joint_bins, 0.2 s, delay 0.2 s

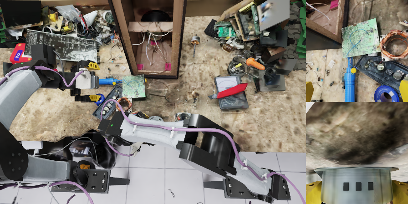R joints 72 136 107 -76 32 -63, 205 43 43, 44 -37 -82, 65 76 0, 71. L joints 10 90 63 -46 44 102, 336 253 152, 32 -65 -69, -91 -1 -41, 92. Camera 0 -6 726, 41 7 -91, 3 -100 -7

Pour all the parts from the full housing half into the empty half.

128 129 127 129 128 128 165 128 128 128 128 128 128 254
